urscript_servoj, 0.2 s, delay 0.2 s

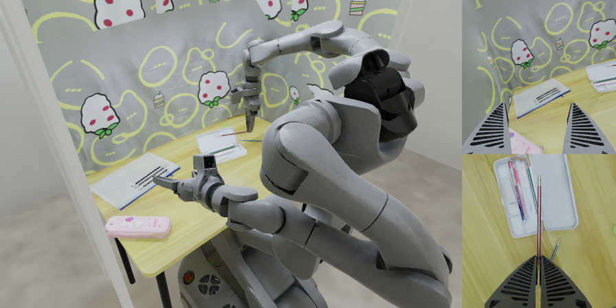R joints 19 -37 -120 -76 42 -53 59, 578 -264 93, -1 0 -100, 92 -40 -1, 5. L joints 154 -18 -3 -168 27 19 -28, 370 254 204, 94 -2 -34, -12 -95 -28, 119. Camera -276 568 765, 63 -53 -56, -64 -77 0
servoj([0.3368, -0.6505, -2.0946, -1.3328, 0.7318, -0.9301, 1.0336]) # right
rq_move(244) # right
servoj([2.6798, -0.3139, -0.0545, -2.9384, 0.4767, 0.3349, -0.4911]) # left
rq_move(1) # left

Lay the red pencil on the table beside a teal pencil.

servoj([0.3656, -0.8940, -2.1092, -1.3758, 0.8015, -1.0690, 0.9462]) # right
rq_move(253) # right
rq_move(2) # left
